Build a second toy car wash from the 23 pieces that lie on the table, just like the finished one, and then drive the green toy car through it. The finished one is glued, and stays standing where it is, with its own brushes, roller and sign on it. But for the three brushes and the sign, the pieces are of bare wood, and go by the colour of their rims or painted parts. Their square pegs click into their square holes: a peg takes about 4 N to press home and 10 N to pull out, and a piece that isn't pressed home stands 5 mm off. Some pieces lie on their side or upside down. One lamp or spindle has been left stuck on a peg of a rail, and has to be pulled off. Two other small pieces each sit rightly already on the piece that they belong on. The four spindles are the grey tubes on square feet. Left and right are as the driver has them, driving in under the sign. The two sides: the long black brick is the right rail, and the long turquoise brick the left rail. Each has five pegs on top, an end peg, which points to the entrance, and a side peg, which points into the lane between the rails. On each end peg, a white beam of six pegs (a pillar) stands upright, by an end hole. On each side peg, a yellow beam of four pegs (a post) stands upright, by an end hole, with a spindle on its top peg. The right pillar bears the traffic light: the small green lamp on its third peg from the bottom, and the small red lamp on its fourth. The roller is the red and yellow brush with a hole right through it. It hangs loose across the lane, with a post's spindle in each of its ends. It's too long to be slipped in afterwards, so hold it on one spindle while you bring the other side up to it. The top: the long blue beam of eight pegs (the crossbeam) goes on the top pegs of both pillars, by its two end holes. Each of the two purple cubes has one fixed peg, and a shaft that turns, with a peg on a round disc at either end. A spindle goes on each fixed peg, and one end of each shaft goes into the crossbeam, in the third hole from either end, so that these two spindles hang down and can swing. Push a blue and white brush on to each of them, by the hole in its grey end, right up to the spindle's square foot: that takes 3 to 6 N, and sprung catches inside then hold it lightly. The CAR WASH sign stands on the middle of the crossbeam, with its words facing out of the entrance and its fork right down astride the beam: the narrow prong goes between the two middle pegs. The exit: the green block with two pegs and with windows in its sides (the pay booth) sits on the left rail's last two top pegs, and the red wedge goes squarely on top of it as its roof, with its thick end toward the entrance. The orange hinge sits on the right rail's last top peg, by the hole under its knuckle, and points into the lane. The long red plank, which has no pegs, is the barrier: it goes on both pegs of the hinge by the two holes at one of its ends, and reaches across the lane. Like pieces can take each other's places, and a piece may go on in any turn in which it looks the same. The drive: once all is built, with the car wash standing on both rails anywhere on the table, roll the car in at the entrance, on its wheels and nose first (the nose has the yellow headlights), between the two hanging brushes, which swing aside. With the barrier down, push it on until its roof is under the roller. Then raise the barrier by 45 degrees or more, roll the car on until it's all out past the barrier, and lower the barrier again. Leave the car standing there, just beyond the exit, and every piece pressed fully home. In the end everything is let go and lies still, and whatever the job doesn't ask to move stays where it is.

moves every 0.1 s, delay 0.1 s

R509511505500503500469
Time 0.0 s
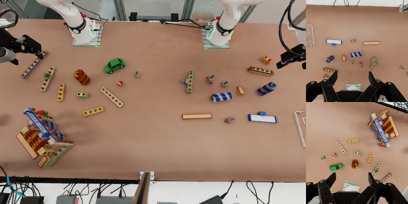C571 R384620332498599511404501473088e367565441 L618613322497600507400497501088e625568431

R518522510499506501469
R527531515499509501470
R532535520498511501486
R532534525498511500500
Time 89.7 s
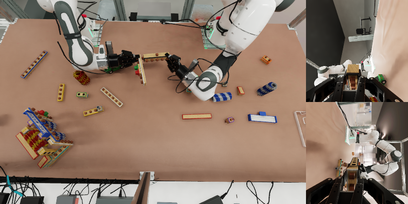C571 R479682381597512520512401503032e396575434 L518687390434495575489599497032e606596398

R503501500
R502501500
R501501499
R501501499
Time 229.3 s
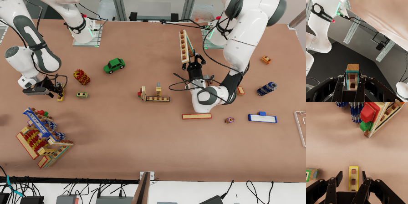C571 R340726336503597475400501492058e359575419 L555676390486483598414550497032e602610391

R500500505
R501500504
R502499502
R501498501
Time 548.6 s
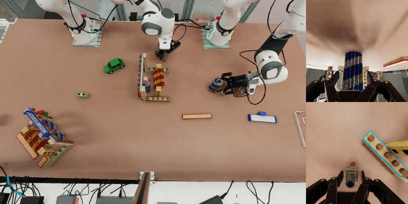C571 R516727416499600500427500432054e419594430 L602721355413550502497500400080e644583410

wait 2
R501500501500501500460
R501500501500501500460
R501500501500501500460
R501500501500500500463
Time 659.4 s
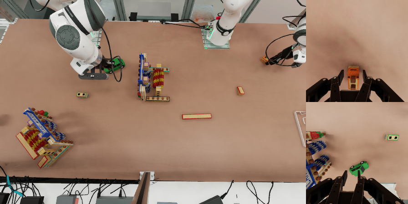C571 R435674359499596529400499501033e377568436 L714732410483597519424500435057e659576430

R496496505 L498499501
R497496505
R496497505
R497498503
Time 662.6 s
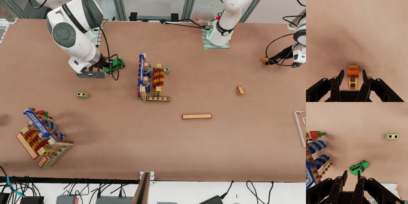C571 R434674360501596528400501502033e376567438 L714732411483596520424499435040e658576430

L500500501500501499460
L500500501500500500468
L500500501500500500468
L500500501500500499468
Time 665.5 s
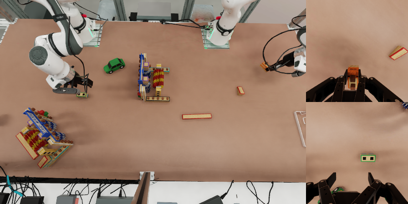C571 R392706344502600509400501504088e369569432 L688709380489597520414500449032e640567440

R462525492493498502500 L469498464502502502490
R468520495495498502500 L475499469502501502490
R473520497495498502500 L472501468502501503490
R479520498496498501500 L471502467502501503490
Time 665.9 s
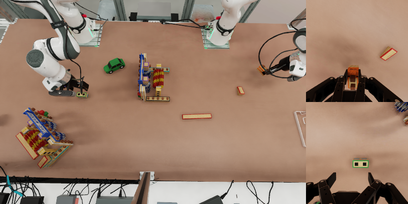C571 R384712341501600504400501504088e368570428 L680707372491598520412501453032e638567438

R481521498495498501500 L466503464503502503490
R484517501496499501500 L473504469503501503490
R487516502497499502500 L470505468503501503490
R490515503498498502500 L468505467503501503490
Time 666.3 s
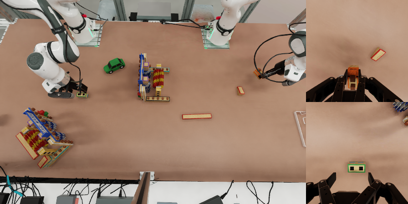C571 R381717340501600502400501504088e368572425 L671707365492598520410501456032e636567436

R492515503498498502500 L463505465503502503490
R493512503498498501500 L470505470503501503490
R493509503 L467505470503501503490
R493505503498499501500 L465505469503501503490
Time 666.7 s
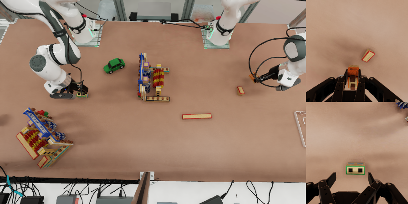C571 R381720340501600502400501504088e368573423 L663707358493598520409502459032e635568433

R492502502498499501500 L460505467503502504490
R492500502497499501500 L467504472503501504490
R492500502497499501500 L464505472503501503490
R493500504 L462505473503501503490
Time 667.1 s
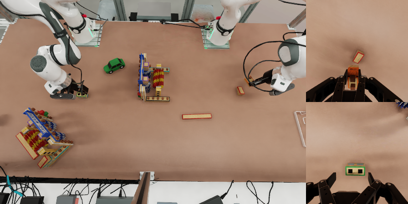C571 R380721340501600501400501504088e368573422 L653707352494598520407502463032e633569430

R495500505 L456505471503502503490
R498498504 L464505475503501504490
R499497502 L462505475504501504490
R500495501 L460506475504501503490
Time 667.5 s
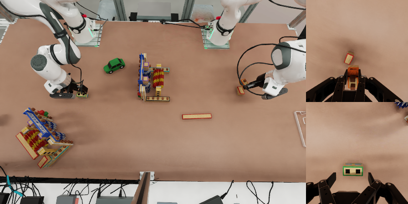C571 R379722341500600500400500503088e367573423 L643707346494598520406502466032e631570427

R500495501 L455506473504502503490
R500496501 L461506477503501503490
R500498502 L459506478503501503490
L457506479504501503490
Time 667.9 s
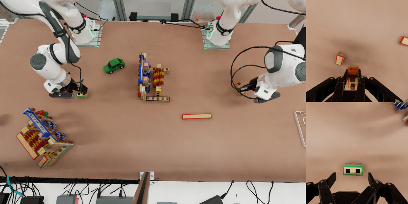C571 R379721340500600499400500503088e367573423 L633707341495598520405502469032e629571424

L453505478504502504490
L460505481504501504490
L458505481504501503490
L455506482504501503490
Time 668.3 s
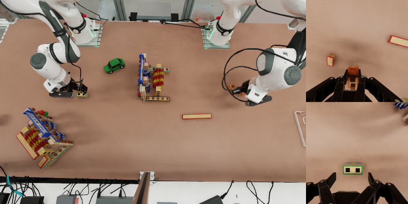C571 R379721341500600500400500503088e367572424 L622707337496598521404502473032e627573422

L450506481504502503490
L458506484504501503490
L457506485504501503490
L455506485504502503490
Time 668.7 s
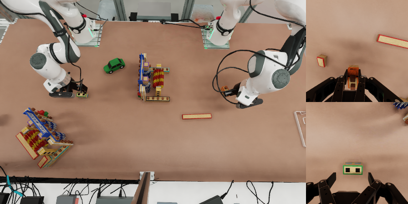C571 R379721341500600500400500503088e367572424 L611707334497598521403502476032e624574419

L450505485504502503490
L458505487504501503490
L456506488504501503490
L454506489505502502490
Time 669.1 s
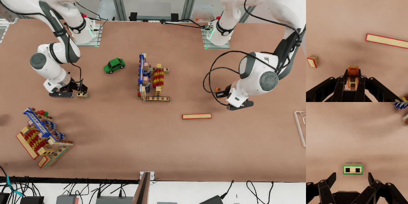C571 R379721341500600500400500503088e367572424 L599707332497598521402501480032e621576416

L449506489505502502490
L458506490505501502490
L456507490504502502490
L456507491504502502490
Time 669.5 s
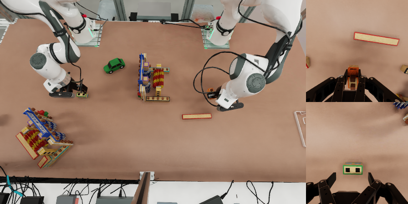C571 R379721341500600500400500503088e367572424 L587707330497598521401501483032e618578414

L451506491504502502490
L459506492504502501490
L457506493504502501490
L456506494504502501490
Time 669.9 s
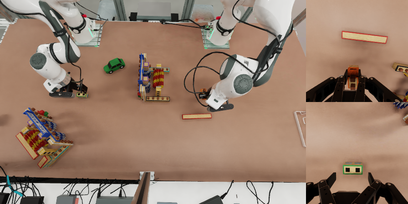C571 R379721341500600500400500503088e367572424 L576707330497598521401500486032e615580412

L451506495504503501490
L461506495504502500490
L459507495504503500490
L458507496504503500490
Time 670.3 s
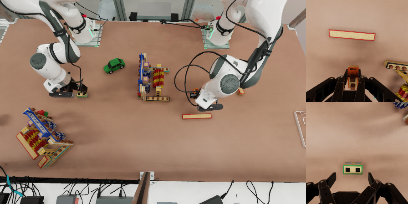C571 R379721341500600500400500503088e367572424 L563707330497598522401500489032e611582410

L453507496504503500490
L462507496504502499490
L461508498504503499490
L460509501504503499490
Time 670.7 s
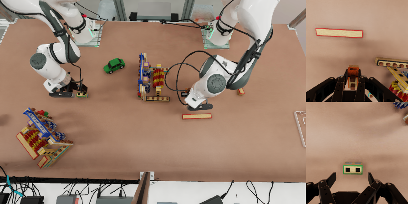C571 R379721341500600500400500503088e367572424 L552706331498597523400499493032e607585408

L456510503504504499490
L465509502503503499490
L463511502503503499490
L462513502503503499490
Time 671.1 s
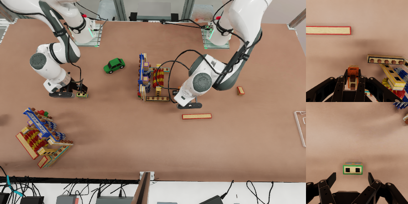C571 R379721341500600500400500503088e367572424 L541707334498597523400499497032e602588407

L461514503503503499490
L467513501503502499490
L471515497503502499490
L476516493504501499490
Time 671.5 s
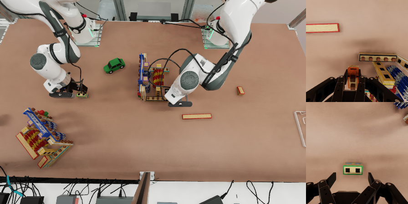C571 R379721341500600500400500503088e367573423 L531709337499597523400499500032e598591405

L479516490504501499490
L481516489503501499490
L484514490503500499490
L488514492503500499490
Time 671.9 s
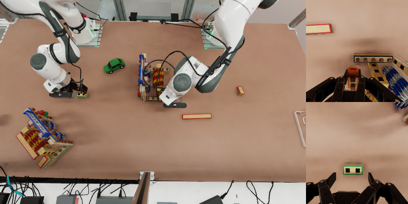C571 R379721341500600500400500503088e367573423 L526712335500597524400499502032e596595403

L493515494503499499490
L496516495503499499490
L497517495503499499490
L497517494
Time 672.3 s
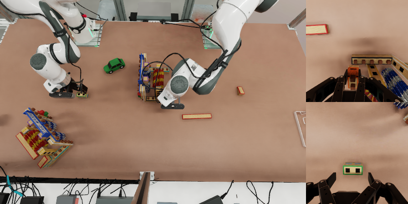C571 R379721341500600500400500503088e367573423 L525714335500597525400499502032e595597402

L497515494
L496512493
L496510493
L496508493
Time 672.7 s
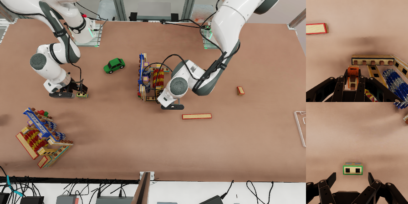C571 R379721341500600500400500503088e367573423 L525716335500597525400500502032e594599401

L496508493
L496508494
L496508495
L496505496
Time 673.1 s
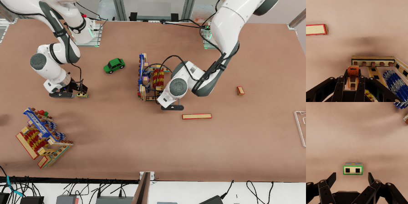C571 R379721341500600500400500503088e367573423 L525718335501597526400500502032e594600400

L498501497
L499497497
L501495499
L501496500
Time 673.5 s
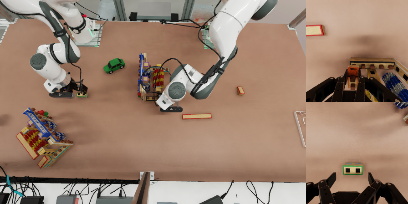C571 R379721341500600500400500503088e367573423 L524718333500596527400500501032e593603399

L501497502
L501499503
L502499503
L502499503
L502499502
L503499502
L503499502
L502499502
L502499502
L502499502
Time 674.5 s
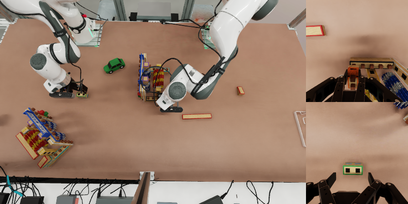C571 R379721341500600500400500503088e367573423 L523718333500596527400500501032e594602399

L502499501
hold
hold
hold
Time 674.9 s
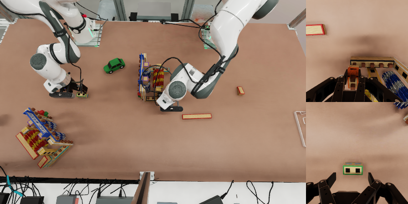C571 R379721341500600500400500503088e367573423 L524717334500596527400500502032e594602399

L500502498
L500502498
L499501498
L498501499
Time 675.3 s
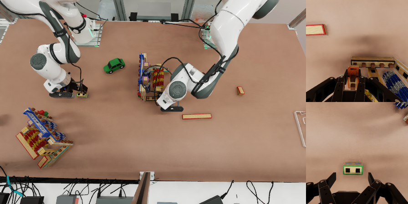C571 R379721341500600500400500503088e367573423 L524718334501596527400500501032e594602399

L498501499
L498501499
L497503497499500500490
L496505495498500499490
L496505496
L496506496
L497506497
